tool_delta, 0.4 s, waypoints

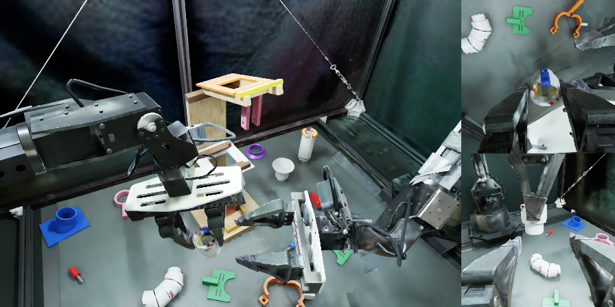R 21 417 266, -100 0 1, 1 -2 100, 54. L -32 400 255, 26 97 0, 97 -26 0, 34. Camera 633, 1 67 74, 100 -1 0

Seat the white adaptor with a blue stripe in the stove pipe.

R509488504501500503501 L500500500500500500466
